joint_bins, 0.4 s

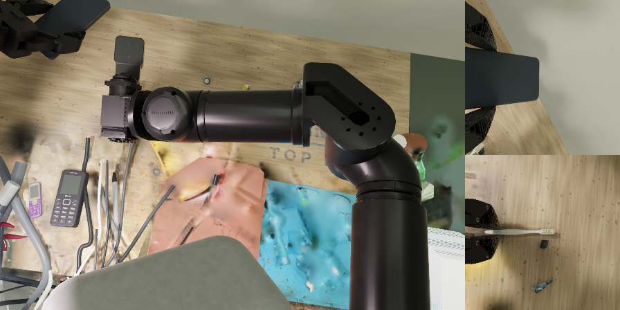R joints 88 -169 -70 -92 -158 -3 -68, 466 57 23, 30 -2 -95, -7 -100 0, 7. L joints -38 21 -11 -99 -11 67 -58, 635 180 130, 59 -52 -62, -67 -75 0, 77. Camera 149 0 850, 28 -17 -95, -5 -98 17

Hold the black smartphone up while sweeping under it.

137 128 123 133 136 131 125 0 128 128 128 128 128 128 128 165
